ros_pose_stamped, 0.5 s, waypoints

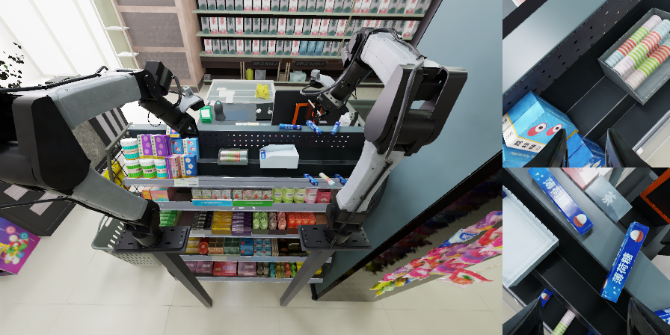R 343 -270 244, 31 27 -91, 70 -71 3, 55. L 303 180 196, 43 -38 -82, -70 -71 -4, 26. Camera -246 -11 559, 71 -2 -71, -2 -100 1
right_pose: {position: {x: 0.3426, y: -0.2698, z: 0.2437}, orientation: {x: -0.904, y: -0.374, z: -0.198, w: 0.067}}
right_gripper: {position: 0.0547}
left_pose: {position: {x: 0.3034, y: 0.1802, z: 0.1956}, orientation: {x: 0.881, y: -0.368, z: 0.282, w: 0.097}}
left_gripper: {position: 0.0264}

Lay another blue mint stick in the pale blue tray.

right_pose: {position: {x: 0.3914, y: -0.2121, z: 0.2105}, orientation: {x: -0.713, y: -0.664, z: -0.197, w: 0.113}}
right_gripper: {position: 0.0428}
left_pose: {position: {x: 0.2778, y: 0.3143, z: 0.2829}, orientation: {x: 0.969, y: -0.005, z: 0.246, w: -0.005}}
left_gripper: {position: 0.0255}
